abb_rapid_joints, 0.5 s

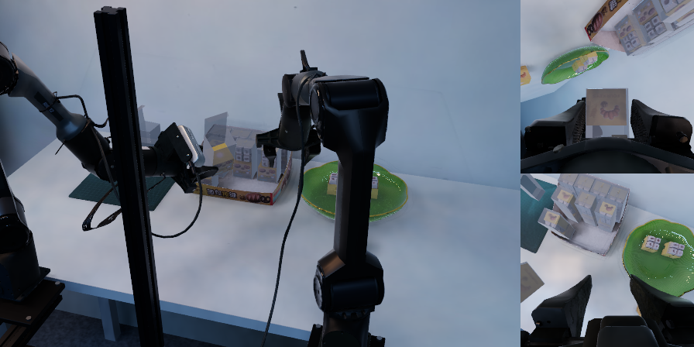R joints 26 95 -68 -3 39 6, 365 -118 158, 39 19 -90, 39 -92 -3, 61. L joints -48 87 -24 -17 -42 34, 285 34 175, 75 -57 -33, 66 63 41, 47. Camera -732 -358 803, 82 23 -52, 26 -96 0
T_ROB_R: MoveAbsJ [25.7,94.6,-68.0,-2.6,39.4,5.9], vmax, fine, tool0;
T_ROB_R: g_MoveTo 60.8;
T_ROB_L: MoveAbsJ [-48.5,87.1,-24.2,-16.6,-42.5,33.8], vmax, fine, tool0;
T_ROB_L: g_MoveTo 46.6;

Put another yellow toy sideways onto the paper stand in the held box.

T_ROB_R: MoveAbsJ [17.8,108.2,-81.2,-3.3,45.4,7.9], vmax, fine, tool0;
T_ROB_R: g_MoveTo 61.6;
T_ROB_L: MoveAbsJ [-45.1,92.5,-22.1,-1.7,-47.6,1.0], vmax, fine, tool0;
T_ROB_L: g_MoveTo 36.5;
